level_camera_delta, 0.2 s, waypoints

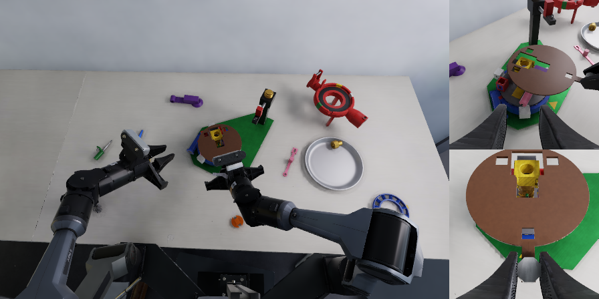R 11 729 280, -22 70 68, 95 0 30, 18. L -158 640 286, 62 51 60, 69 2 -72, 27. Camera 871, 0 91 42, 100 0 0

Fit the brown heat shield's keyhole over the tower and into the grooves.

R499513500500500502487 L500500500500500500501
